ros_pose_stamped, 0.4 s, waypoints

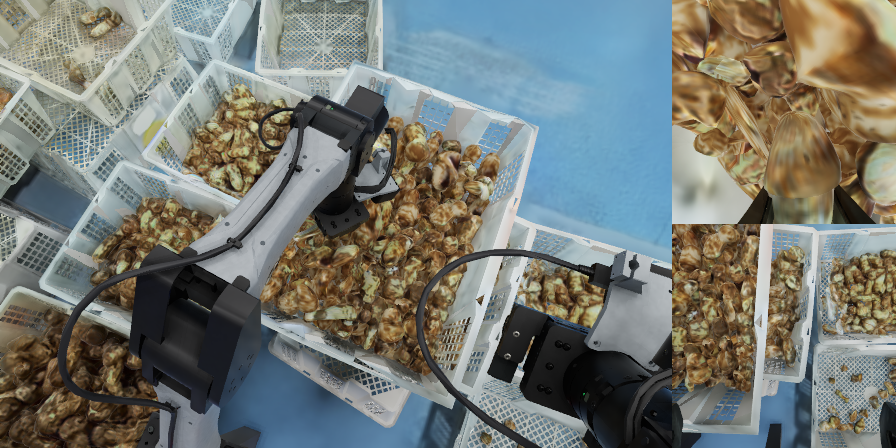R 272 -191 687, 47 0 -88, -1 -100 0, 98. L 394 88 478, -4 1 -100, -66 -75 2, 26. Camera 160 3 1119, 34 11 -93, 33 -94 1
right_pose: {position: {x: 0.2725, y: -0.1912, z: 0.6866}, orientation: {x: 0.971, y: -0.004, z: 0.240, w: 0.001}}
right_gripper: {position: 0.0981}
left_pose: {position: {x: 0.3937, y: 0.0877, z: 0.4778}, orientation: {x: 0.936, y: -0.352, z: -0.020, w: 0.004}}
left_gripper: {position: 0.0261}

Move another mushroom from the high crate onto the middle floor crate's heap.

right_pose: {position: {x: 0.2725, y: -0.1911, z: 0.6867}, orientation: {x: 0.971, y: -0.004, z: 0.240, w: 0.001}}
right_gripper: {position: 0.0982}
left_pose: {position: {x: 0.3991, y: 0.1408, z: 0.5489}, orientation: {x: 0.944, y: -0.329, z: 0.037, w: -0.013}}
left_gripper: {position: 0.0238}
